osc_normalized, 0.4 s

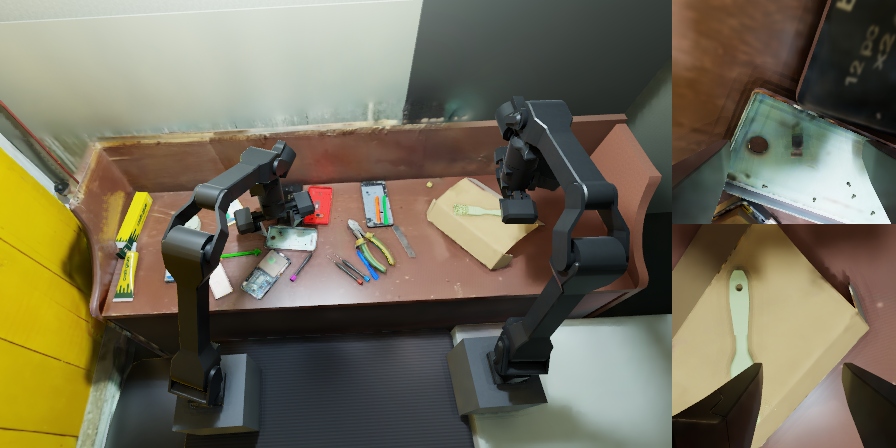R 312 -355 159, -6 -17 -98, -98 20 2, 41. L 369 167 27, -3 0 -100, 27 -96 -1, 67. Camera -138 41 854, 52 -2 -85, -7 -100 -2

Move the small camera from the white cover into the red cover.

[0.000, 0.000, 0.000, 0.000, 0.000, 0.000, 0.07, 0.001, -0.006, -0.038, -0.001, -0.002, -0.004, 0.64]
